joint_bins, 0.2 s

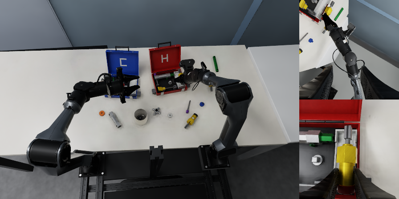R joints 10 109 -59 17 16 -14, 422 -200 60, 47 14 -87, 16 -98 -8, 24. L joints -6 75 -48 -83 55 -13, 289 61 256, 39 -89 -23, 50 -1 87, 41. Camera -153 26 922, 47 -3 -88, -5 -100 0

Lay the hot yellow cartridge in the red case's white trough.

128 131 130 134 123 122 23 128 128 128 128 128 128 105
